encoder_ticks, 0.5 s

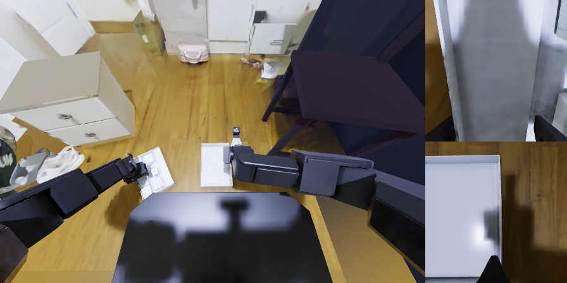R joints -34 20 84 -101 -60 -79 41, 471 -67 207, 42 0 -91, 0 -100 0, 0. L joints 20 -40 -59 54 90 29 -38, 423 410 31, 0 0 -100, 50 -87 0, 59. Torso joints 330. Base. Camera 217 26 761, 50 0 -86, 0 -100 0
1659,2275,3007,900,1365,1144,2511,0,2281,1593,1380,2665,3069,2380,1616,59,330,0,0,2048

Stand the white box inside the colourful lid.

1659,2275,3007,900,1365,1144,2511,0,2280,1578,1380,2709,3070,2417,1605,34,330,0,0,2048
